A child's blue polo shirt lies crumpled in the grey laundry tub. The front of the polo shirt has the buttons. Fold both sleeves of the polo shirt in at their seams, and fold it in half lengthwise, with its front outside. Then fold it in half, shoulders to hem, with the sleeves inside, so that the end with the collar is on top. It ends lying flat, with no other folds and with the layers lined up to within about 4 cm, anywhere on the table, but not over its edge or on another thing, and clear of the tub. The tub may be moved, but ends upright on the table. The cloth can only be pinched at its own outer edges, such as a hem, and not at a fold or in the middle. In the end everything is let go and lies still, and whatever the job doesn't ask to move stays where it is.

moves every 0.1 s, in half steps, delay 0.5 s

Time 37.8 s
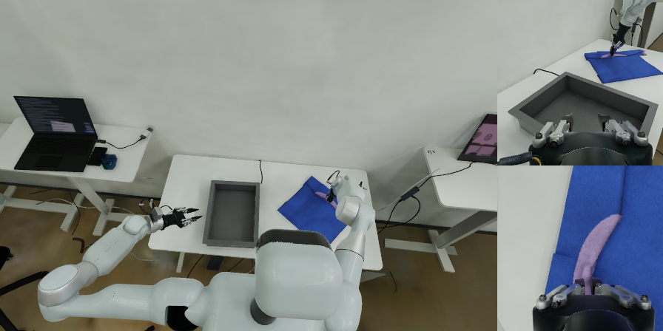C555 R622862442498596528448523418011e605727356 L455809393575551543551499414038e378718288

R476382478497508520490
R474386474497508520490
R476388474497508518490
R472388472495508518490
R470390470497508520490e538424447
R466394466497510518490e538424441
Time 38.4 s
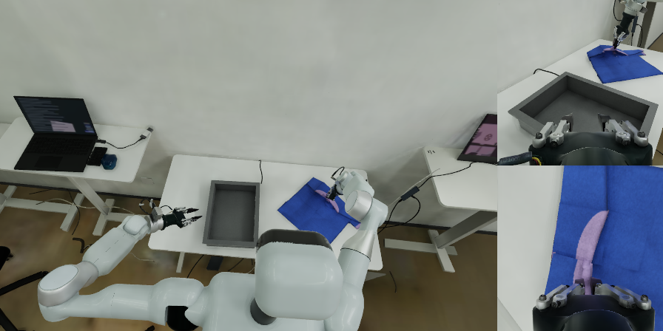C555 R618846437489596525443515419011e609713353 L455809393575551543551499414038e378718288

R459396463497512516490
R447400460497512514490
R445402456497512512490
R444408450497512512490
R444408450497512512490
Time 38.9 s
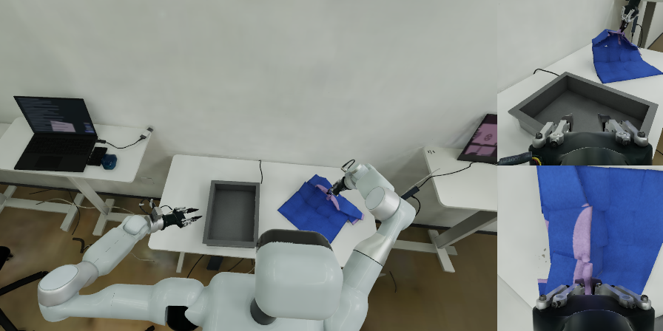C555 R611820428475594522436501423011e617691343 L455809393575551543551499414038e378718288

R444408448497512512490
R444408450497512512490e519452423
R444408450497512512490e517458421
R441406452497512514490
R464440472499506508490
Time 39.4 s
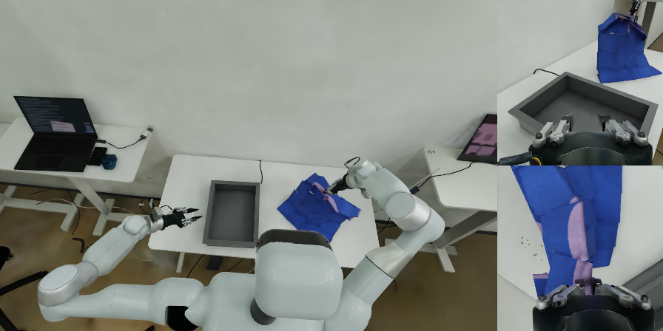C555 R598798416467592521429490431011e622674327 L455809393575551543551499414038e378718288

R489476493
hold
hold
hold
hold
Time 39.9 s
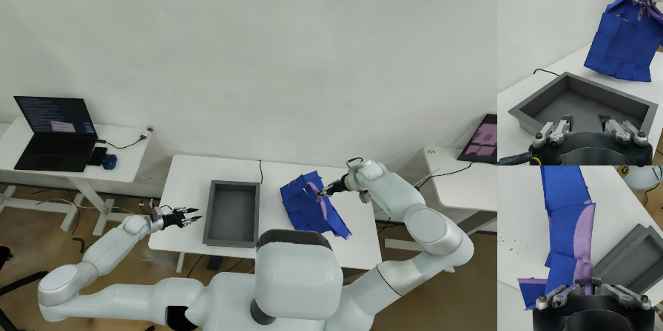C555 R585777404460589521423480439011e624663311 L455809393575551543551499414038e378718288

hold
hold
hold
hold
hold
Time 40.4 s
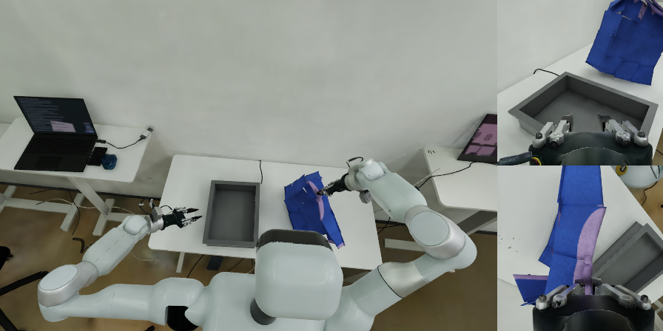C555 R585776403460589522423480439011e624662309 L455809393575551543551499414038e378718288

hold
hold
hold
hold
hold
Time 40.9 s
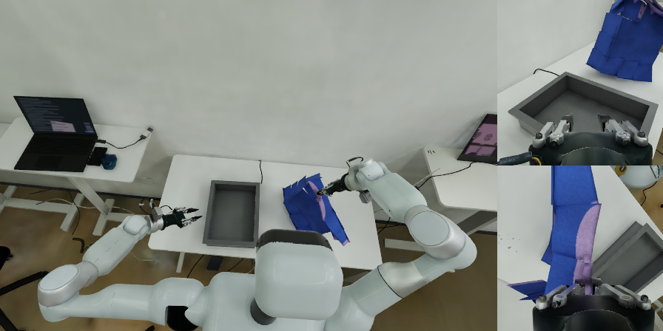C555 R585776403460589521423480439011e624662309 L455809393575551543551499414038e378718288

hold
hold
hold
hold
hold
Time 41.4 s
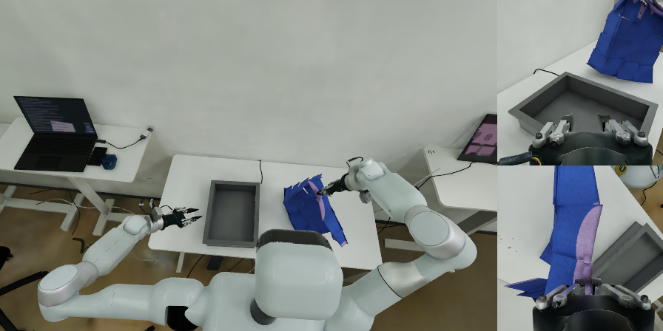C555 R585776403460589521423480439011e624662309 L455809393575551543551499414038e378718288

hold
hold
hold
hold
hold
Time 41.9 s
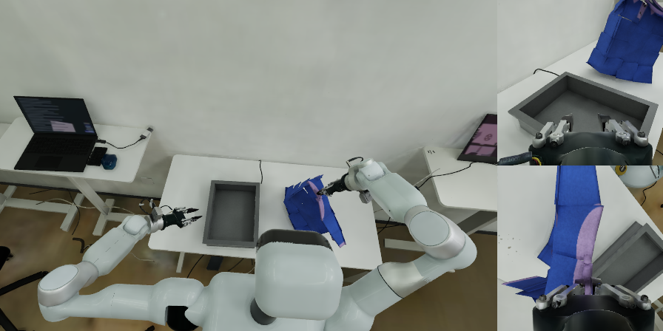C555 R585776403460589521423480439011e624662309 L455809393575551543551499414038e378718288

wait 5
R504502494498516500490
R505502488496532498490
R503504480494538498490
R500502478494538498490e473466480
R502504478492536499490e461462485
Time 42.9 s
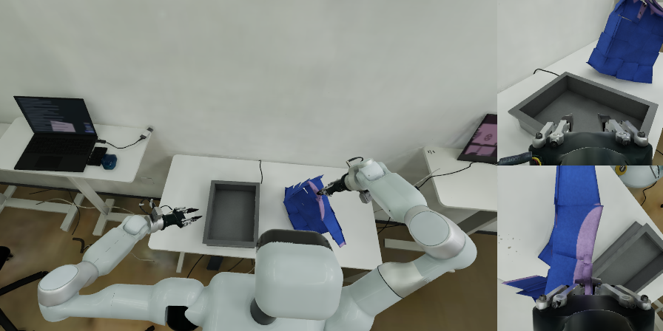C555 R585776403460589521423480439011e624662309 L455809393575551543551499414038e378718288

R506504477492536495490
R506504477492536495490
R504504478492536497490
R507504479494536496490
R509504479494536494490
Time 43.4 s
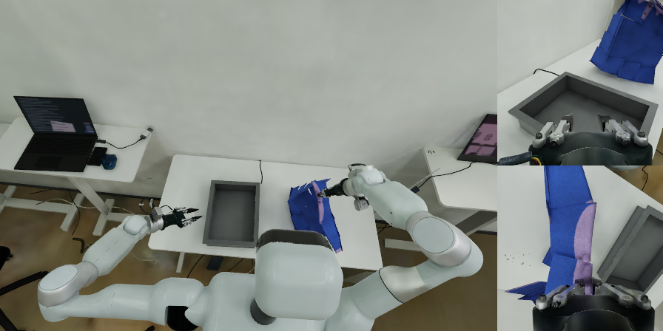C555 R586776401468590529407477470011e621657304 L455809393575551543551499414038e378718288

R506504477494538496490
R508504477496538496490e481486487
R510506475496536496490e491490487
R501502480496536500490
R503502480496538498490
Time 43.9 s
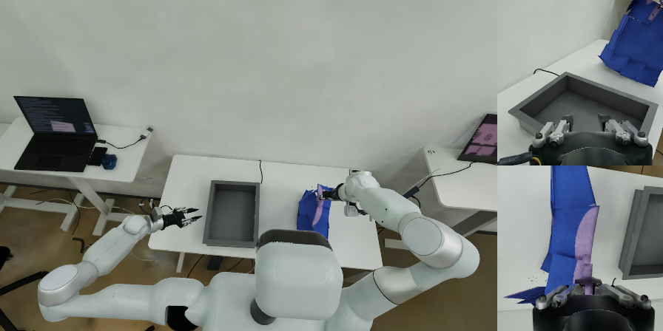C555 R588777397479592532403478502011e613650301 L455809393575551543551499414038e378718288

R505502480496536496490e482490495
R504504478496536496490e492496497
R501504480496536500490
R503504480496536498490
R507502481496538496490
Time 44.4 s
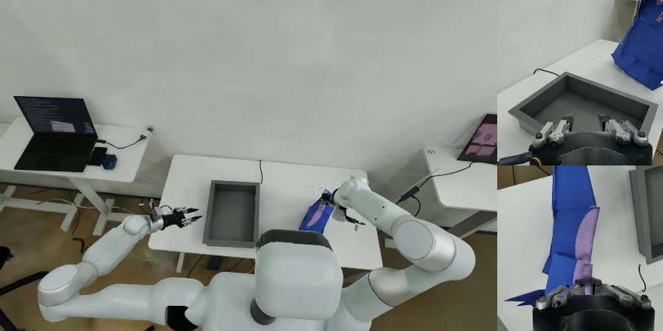C555 R590777392492594534410479538011e606646299 L455809393575551543551499414038e378718288

R505504480496536498490e496500504
R505504480496536498490e508504505
R500506478494538500490
R503506480494536500490
R505504484496536498490
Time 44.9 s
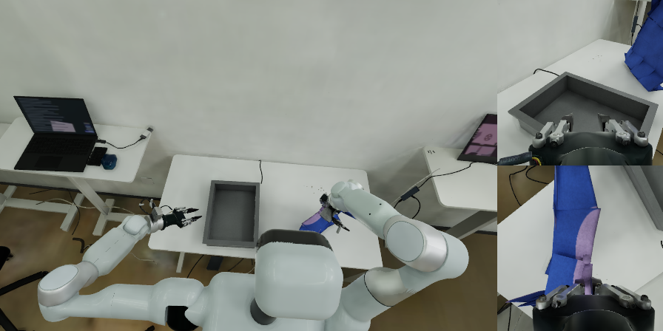C555 R593778388505595531429481568011e602644299 L455809393575551543551499414038e378718288

R507504483496538496490e503506516
R505504484496534496490e511510517
R499504486496530502490
R501504490498524500490
R503502492498524498490
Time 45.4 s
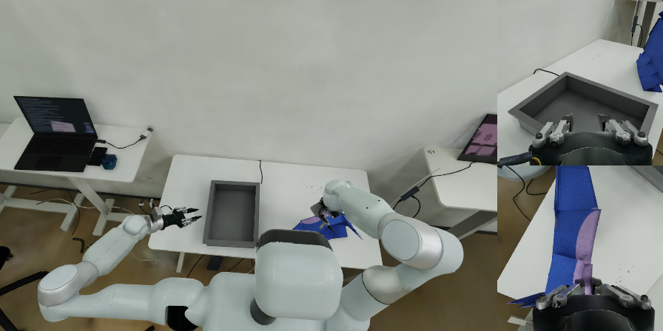C555 R595779383514596524458485589011e600644301 L455809393575551543551499414038e378718288

R503504488496528498490e499506516
R503502492496524500490e501506514
R498504496498510500490
hold
hold
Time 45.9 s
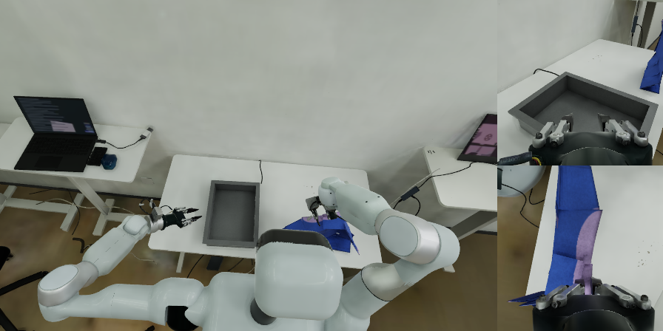C555 R596779379521596516485487598011e600645304 L455809393575551543551499414038e378718288

hold
hold
hold
hold
hold
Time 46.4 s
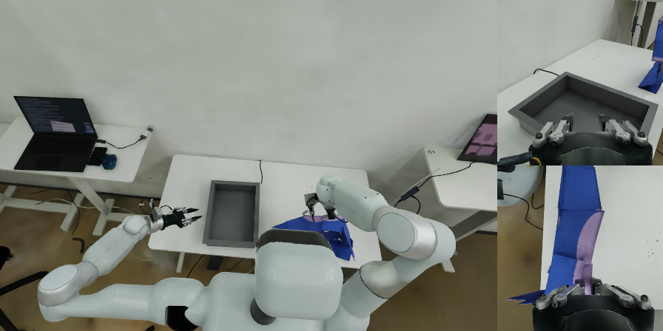C555 R597779378523597511498489599011e599645306 L455809393575551543551499414038e378718288

hold
hold
hold
hold
hold
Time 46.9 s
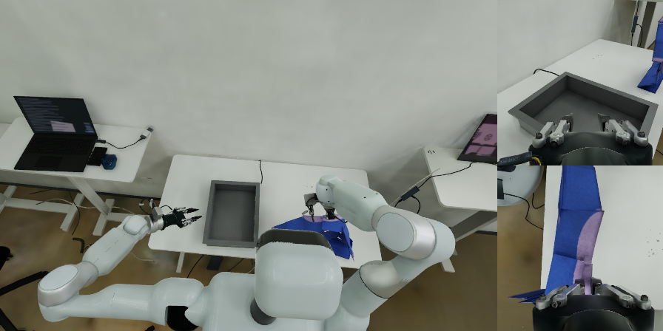C555 R597780378524597511498489599011e599645306 L455809393575551543551499414038e378718288

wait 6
R506490472496502500490
R512480443492504499490
R512478447492504497490
R514472501
R521466545500500496490
R517474545
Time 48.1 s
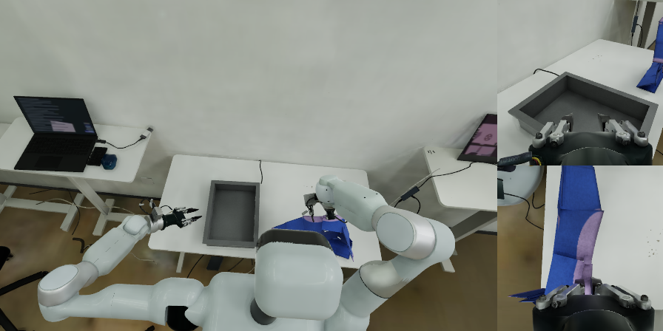C555 R597779376524597510498490599011e599645306 L455809393575551543551499414038e378718288

R515482545504502498490
R518480557
R518478559502500498490e510514527
R518492561e517522539
R513508569504500500490
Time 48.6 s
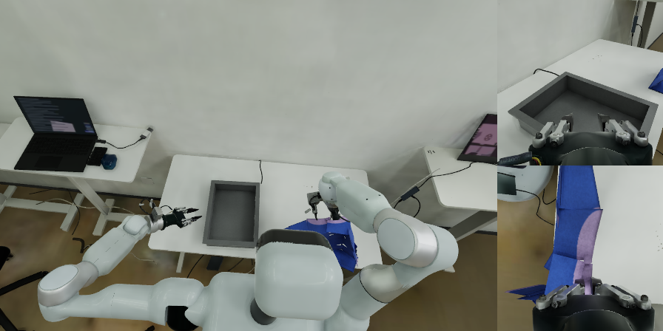C555 R600773374526596506499494600011e598643302 L455809393575551543551499414038e378718288

R512512555
R511522549
R512532557502498500490
R512534553e521536549
R510538551e523540547
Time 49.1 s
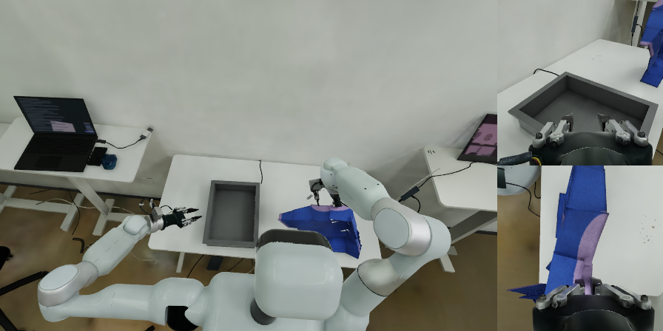C555 R604770389529595508499492600011e598647310 L455809393575551543551499414038e378718288

R510542557502500504490
R511538549
R511540547504500502490
R510546553506498500490
R509544543
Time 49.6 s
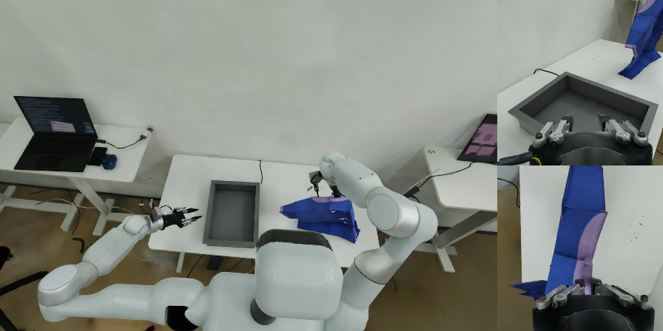C555 R607776400529595509497491600011e599653320 L455809393575551543551499414038e378718288

R507548542504498502490e518544535
R507550550506496502490e524550534
R507550540
R509552539504500504490
R509550543506498504490
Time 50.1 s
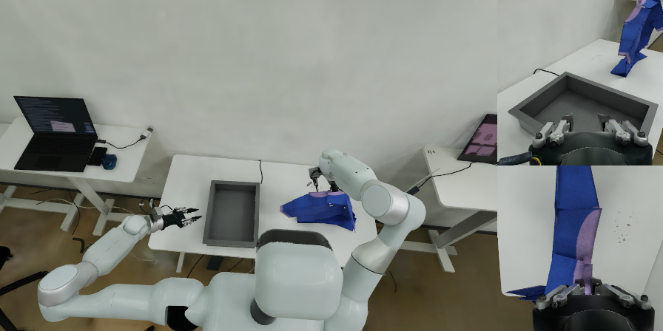C555 R609787413528595513497488599011e601662331 L455809393575551543551499414038e378718288

R508548535504498502490
R508528522
R505522520502500500490
R504520524
R504522522504498502490e513526511
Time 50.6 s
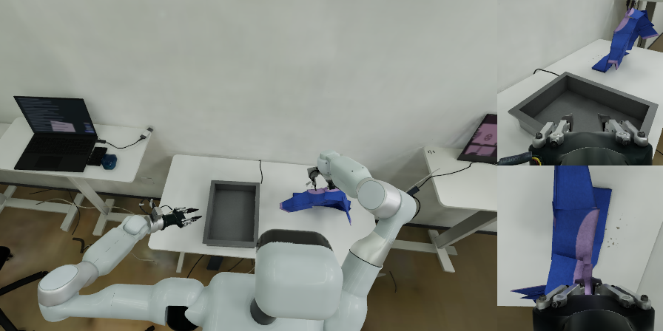C555 R610798424527595518494483598011e604672339 L455809393575551543551499414038e378718288

R503518520e515524507
R505514514
R507512512
R505510512
R503510512
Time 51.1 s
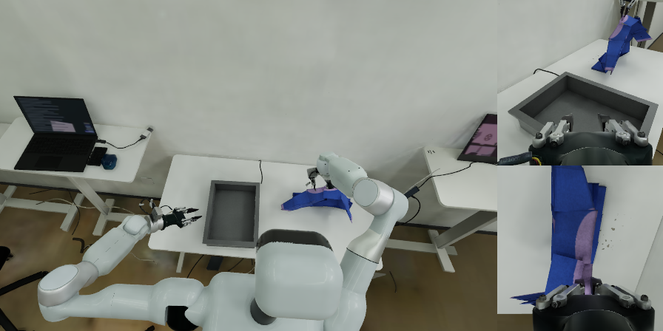C555 R612806429527594520493481598011e604679344 L455809393575551543551499414038e378718288

R503510512502500500490
R503508510
R502502506
R500498504
R500498504
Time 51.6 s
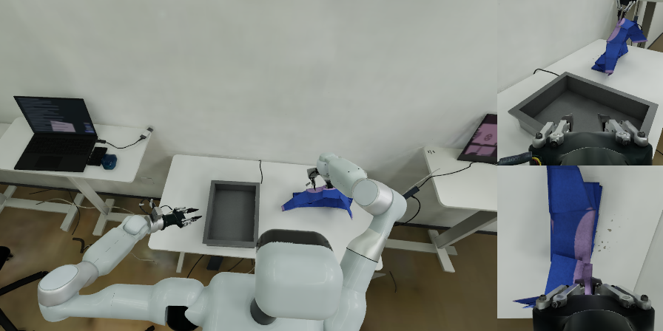C555 R612809432526594521493480598011e605683346 L455809393575551543551499414038e378718288

R502498504
R502498504
hold
hold
hold
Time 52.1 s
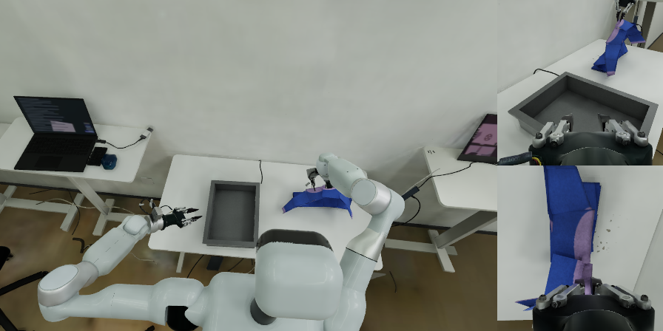C555 R612811433526594521493480598011e605684347 L455809393575551543551499414038e378718288

hold
hold
hold
hold
hold
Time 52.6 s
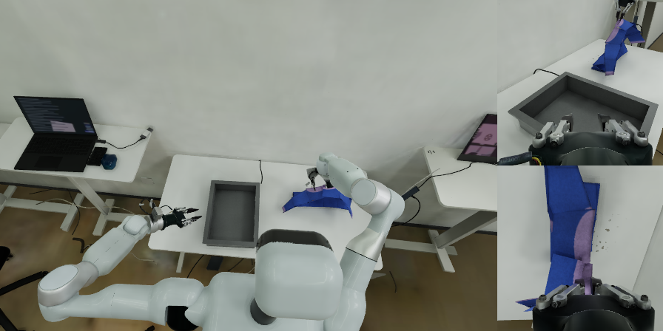C555 R612811434526594522493479598011e605684347 L455809393575551543551499414038e378718288

hold
hold
hold
hold
hold
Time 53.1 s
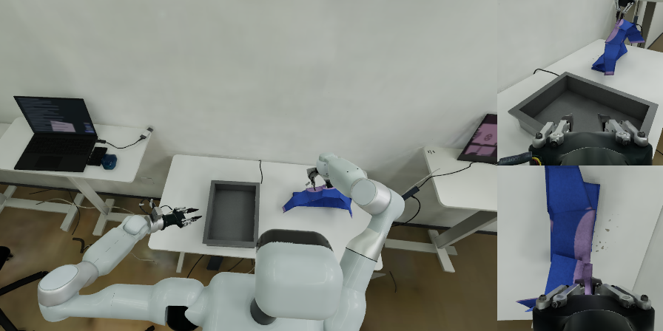C555 R612811434526594522493479598011e605684347 L455809393575551543551499414038e378718288

hold
hold
hold
hold
hold
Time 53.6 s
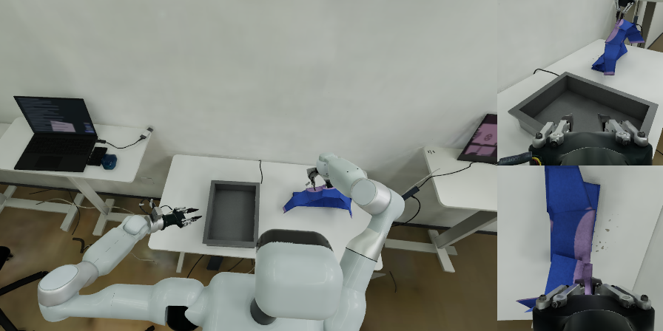C555 R612811434526594522493479598011e605684347 L455809393575551543551499414038e378718288

hold
hold
hold
hold
hold
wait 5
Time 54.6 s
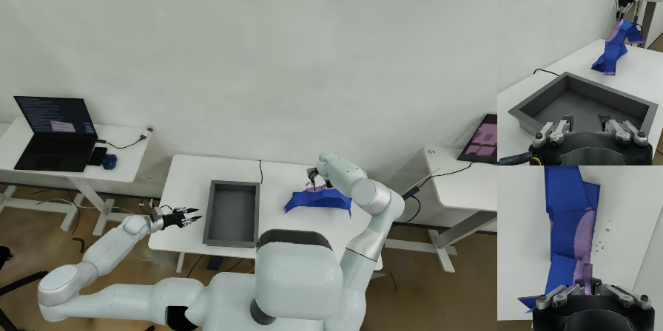C555 R612811434526594522493479598011e605684347 L455809393575551543551499414038e378718288

hold
hold
hold
hold
hold
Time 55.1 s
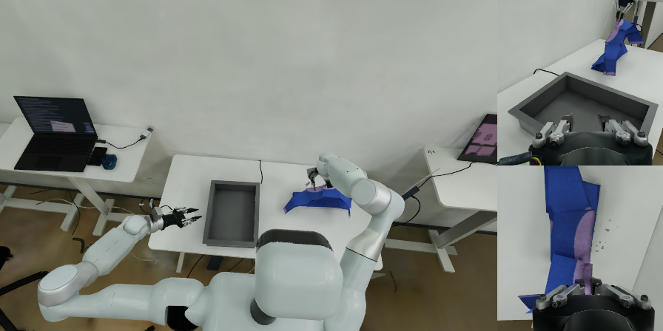C555 R612811434526594522493479598011e605684347 L455809393575551543551499414038e378718288

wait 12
R498492496
R497486492
R497474486498500502490
R499466482496502502490
R498454478494502504490
R496448474494502504490
R496438470494502504490
R494432466494502504490
R491428457492502505490e525462454
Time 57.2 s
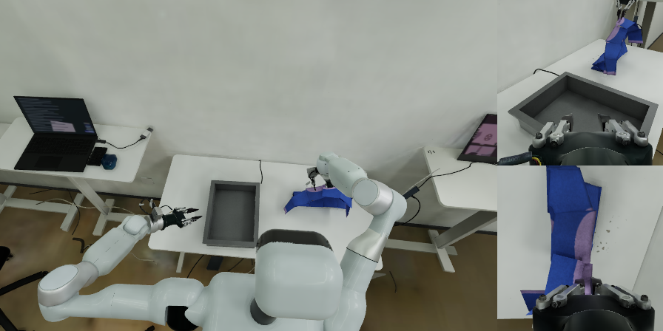C555 R612808432525594521493480598011e605682345 L455809393575551543551499414038e378718288

R490430445492502507490e529462450
R484444441496502506490
R484454437496502504490
R491476455
R493484452498502504490e525486462
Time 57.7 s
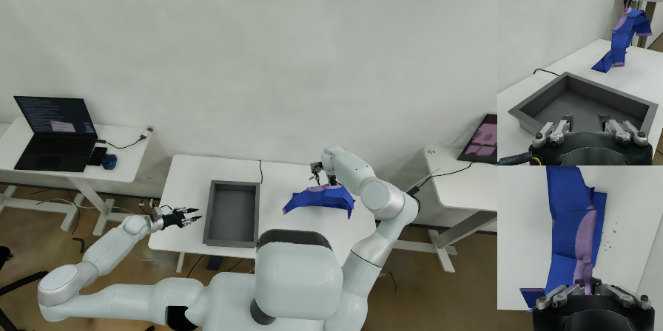C555 R611792423522597513495487599011e607672337 L455809393575551543551499414038e378718288

R490488437e533484452
R486488447
R484490447500500504490
R483492435
R488494441498502502490
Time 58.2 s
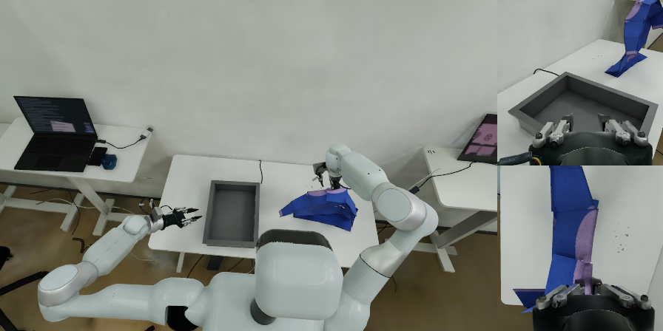C555 R608783412519598511496490599011e612665327 L455809393575551543551499414038e378718288

R488492441498502504490
R487492433
R488494443
R486494443498502502490e501480460
R488494441e497478458
